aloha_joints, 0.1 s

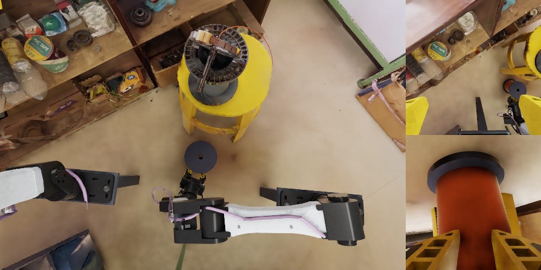R joints 100 199 119 -27 45 -55, 62 20 107, 73 -9 -68, 26 95 15, 33. L joints 13 78 97 -84 6 10, 273 355 785, 43 0 -90, 2 -100 1, 94. Camera 57 -12 1041, 18 2 -98, 9 -100 0
[0.225, 1.361, 1.690, -1.469, 0.101, 0.183, 1.00, 1.737, 3.474, 2.080, -0.472, 0.782, -0.954, 0.35]

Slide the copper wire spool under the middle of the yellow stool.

[0.225, 1.361, 1.690, -1.469, 0.101, 0.183, 1.00, 1.696, 3.492, 2.060, -0.507, 0.876, -0.958, 0.35]
